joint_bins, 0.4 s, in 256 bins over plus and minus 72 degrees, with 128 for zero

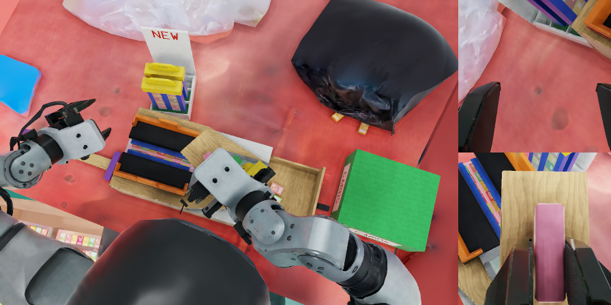R joints -65 -29 38 -38 87 72 -34, 213 71 222, 35 71 -62, 93 -35 13, 14. L joints 13 114 -52 -9 -42 -40 30, 207 311 146, 81 -9 -58, -50 -64 -59, 53. Camera 115 -1 788, 22 11 -97, 46 -89 0

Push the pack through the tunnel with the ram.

158 112 110 123 129 115 112 0 138 103 121 162 99 97 118 169
